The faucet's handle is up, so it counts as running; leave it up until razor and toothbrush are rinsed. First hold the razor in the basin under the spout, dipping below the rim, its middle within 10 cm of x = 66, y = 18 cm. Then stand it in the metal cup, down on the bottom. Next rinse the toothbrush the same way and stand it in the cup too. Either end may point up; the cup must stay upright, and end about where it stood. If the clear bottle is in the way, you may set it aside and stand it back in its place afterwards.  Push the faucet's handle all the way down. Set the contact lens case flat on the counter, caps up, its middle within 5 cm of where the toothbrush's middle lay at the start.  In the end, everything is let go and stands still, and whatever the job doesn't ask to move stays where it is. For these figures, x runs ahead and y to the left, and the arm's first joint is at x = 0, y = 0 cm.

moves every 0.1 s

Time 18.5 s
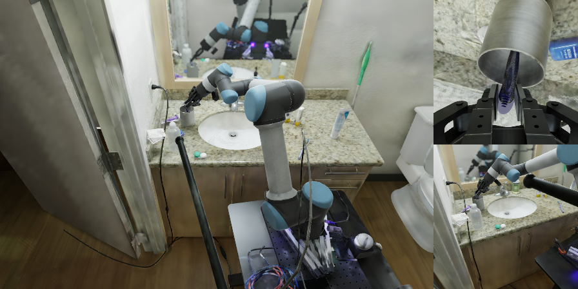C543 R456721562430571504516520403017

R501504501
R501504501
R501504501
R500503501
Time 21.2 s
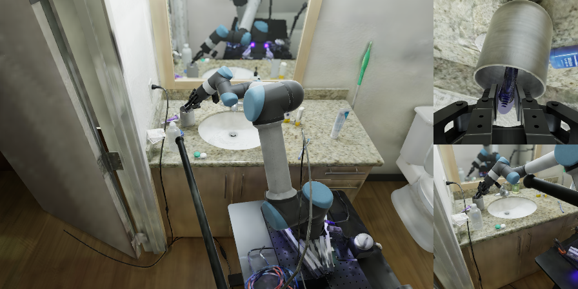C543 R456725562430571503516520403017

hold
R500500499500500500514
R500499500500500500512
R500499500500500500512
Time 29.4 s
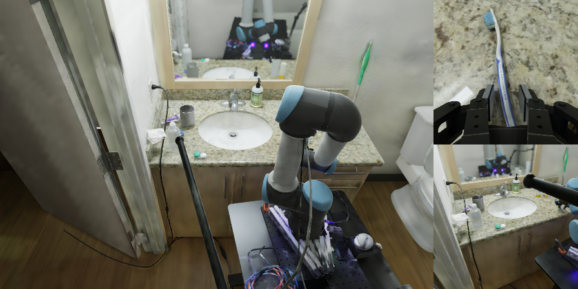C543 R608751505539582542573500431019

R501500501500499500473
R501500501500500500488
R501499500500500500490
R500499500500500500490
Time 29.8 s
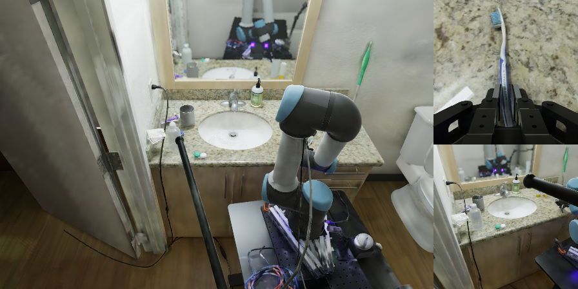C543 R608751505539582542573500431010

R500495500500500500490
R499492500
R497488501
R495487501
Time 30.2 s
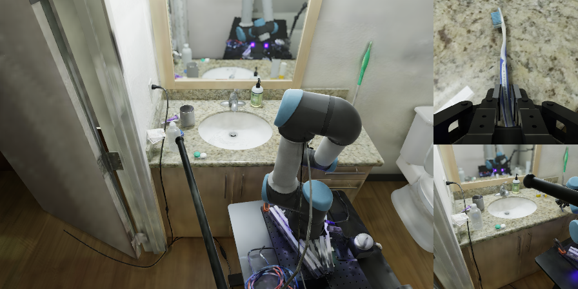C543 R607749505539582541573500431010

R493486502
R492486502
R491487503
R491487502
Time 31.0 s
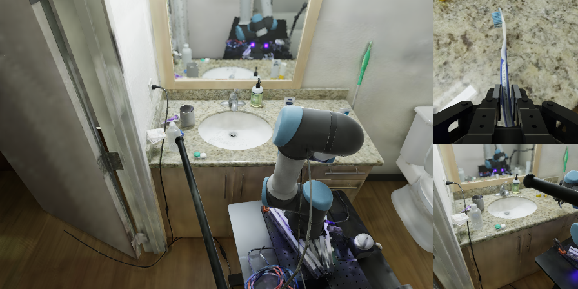C543 R601740506539582541573500431010

R491487503
R491487503
R491487502
R491486502
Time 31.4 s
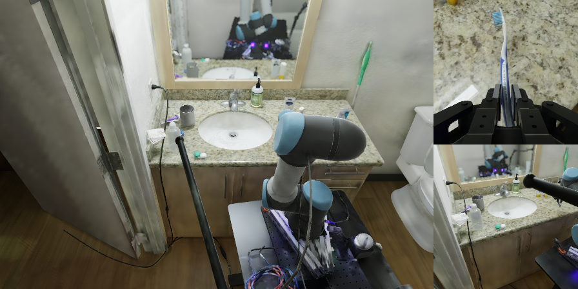C543 R598737507539582541573500431010

R491486502
R491486503
R495491502
R498495501
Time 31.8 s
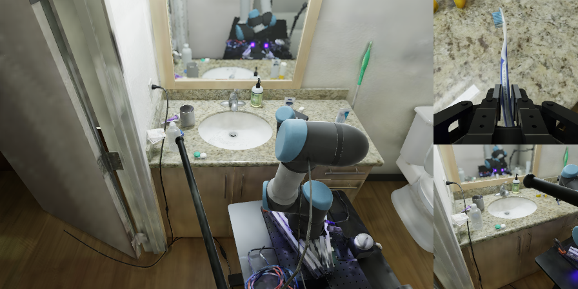C543 R595733507539582541573500431010

R500498501
R500498501
hold
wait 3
R498499504
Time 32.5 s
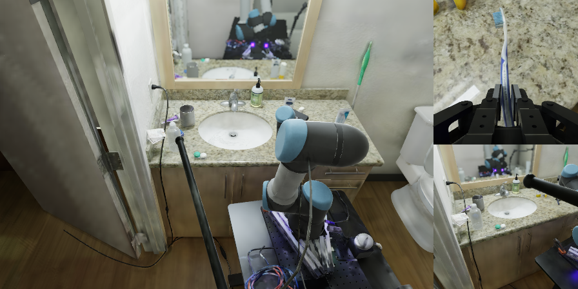C543 R595733507539582542573500431010

R490498515499499502490
R479497532498498504490
R466498549496496507490
R452501561494496508490
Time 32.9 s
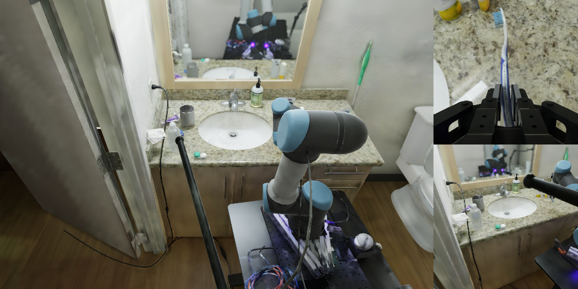C543 R587731520533585540575502434010

R439506568493495509490
R425512570492495509490
R415520568491495509490
R406527562489496508490
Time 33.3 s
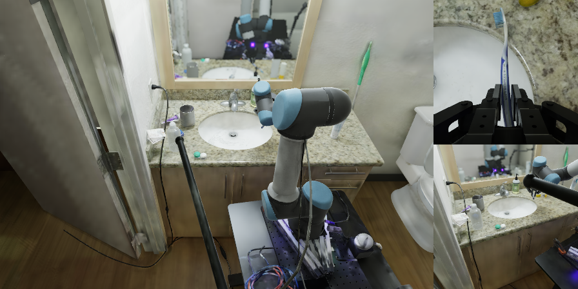C543 R560736545521592533578504438010

R402533552489497507490
R403537541489497506490
R409539529491498505490
R422536519492498503490
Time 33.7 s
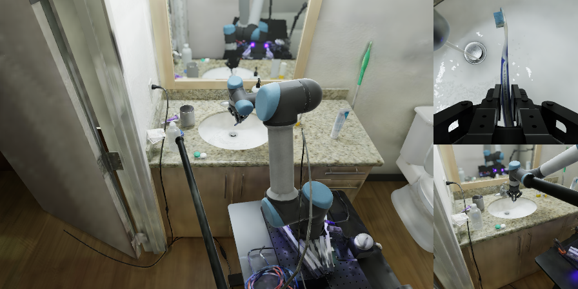C543 R526748559514597521580502440010

R439530510494499502490
R462521505495499501490
R483512501
R495505499
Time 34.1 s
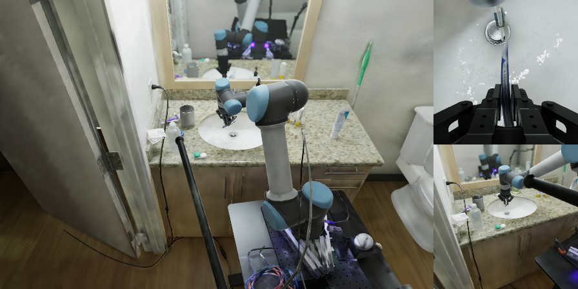C543 R513754562513598517581500441010

R499503498
R499503499
R499502499
hold
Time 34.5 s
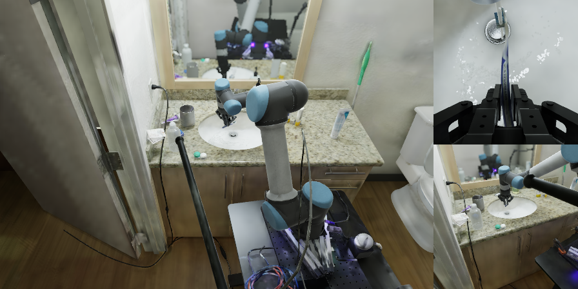C543 R513754561512598516581500441010

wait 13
R497498502500501501490
R486491506499504505490
R470479511498509509490
R453465515497514514490
R441452516495519517490
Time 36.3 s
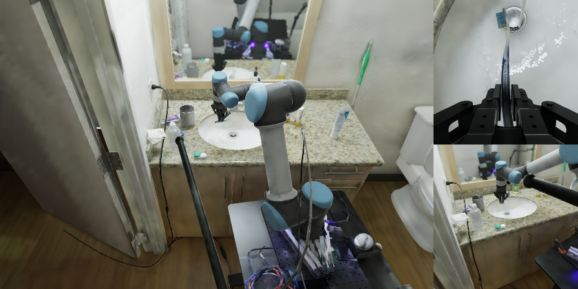C543 R501746565502599512572507431010

R433440515493522520490
R428430510490524521490
R427422503488524521490
R429416495485524520490
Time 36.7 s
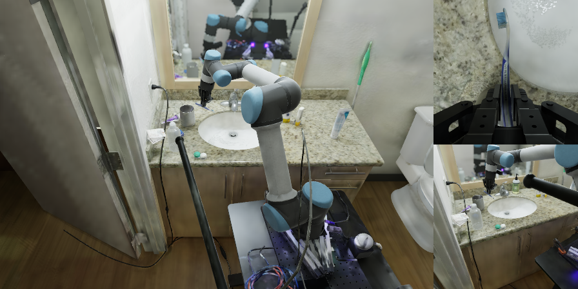C543 R475721567478598502546512412010

R434414489484524519490
R441416483483522517490
R450423480484519514490
R460433479485515511490
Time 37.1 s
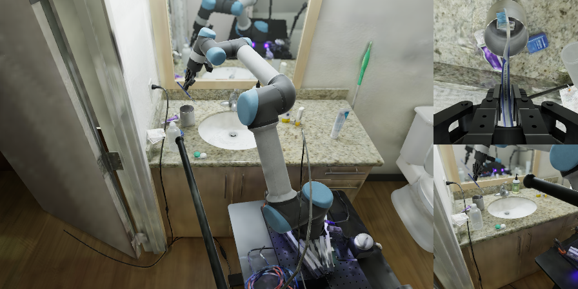C543 R455692561458590490519498402010

R471448483488512509490
R482467488493508506490
R492484495497503502490
R498494499
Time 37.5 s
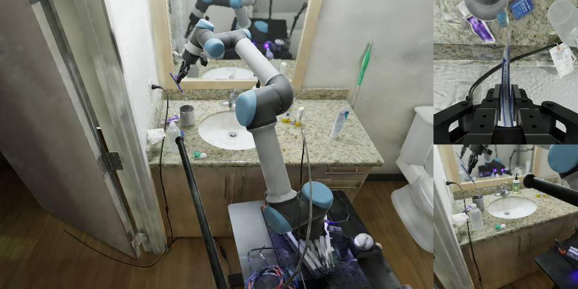C543 R449682557452586486511490401010

R500496500
R500498500
R500498500
R501497500
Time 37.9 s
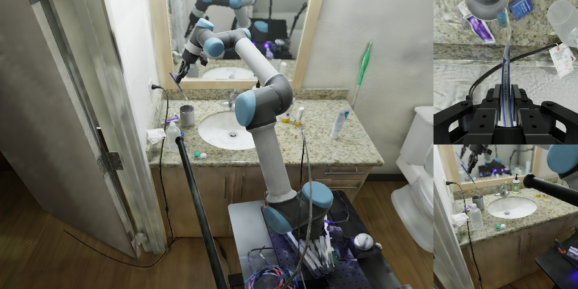C543 R448682557452586486511490401010

R501498500
R500498500
hold
hold
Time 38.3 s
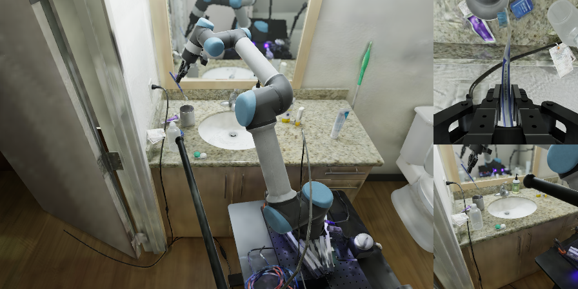C543 R448681557452586486511490401010

hold
hold
R500504502500500501490
R500516508501500503490
R501531515502500506490
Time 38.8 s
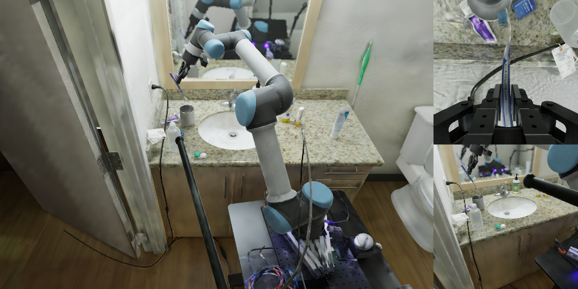C543 R448685559450586486511491401010

R503545519503499509490
R506554519503499511490
R509558516503498512490
R512557510504499511490
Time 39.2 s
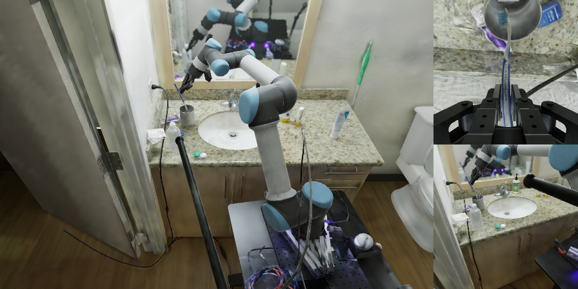C543 R450705565439579489514496401010

R513549505504499510490
R512538500504499508490
R509523499502499506490
R505510499
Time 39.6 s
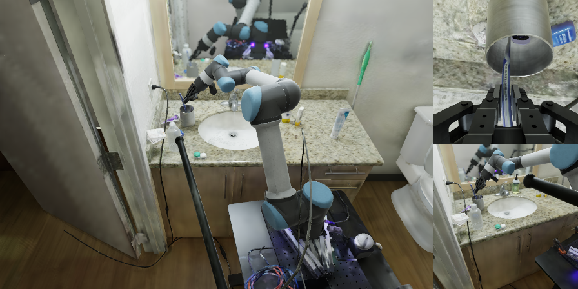C543 R454718565433573491515501401010

R502501500
R501498501
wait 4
R500501500
R501503500
R501504500
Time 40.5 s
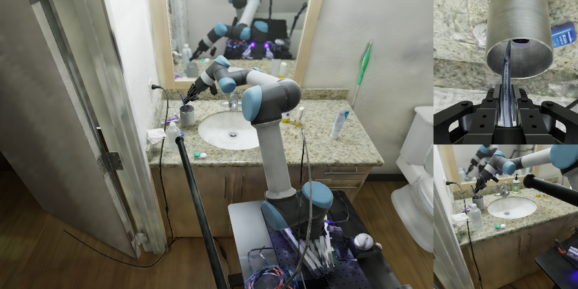C543 R455718565432573491515502401010

R501504500
R501504500
R501505500
R501505500
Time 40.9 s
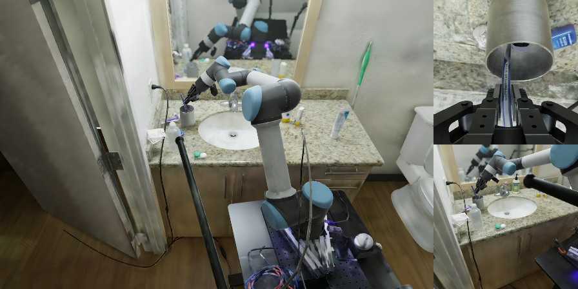C543 R455719566432573491515502401010

R500505500
R501505500
R501506500
R501507500
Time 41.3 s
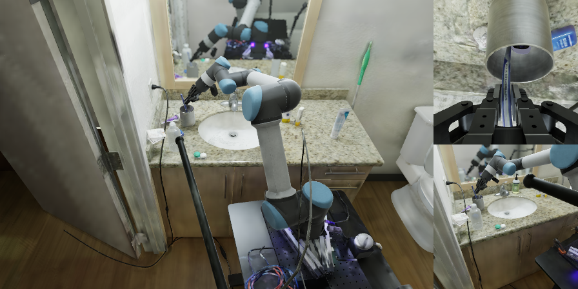C543 R455719566432573491515502401010

R500507500
R501507500
R501508500
R501508500
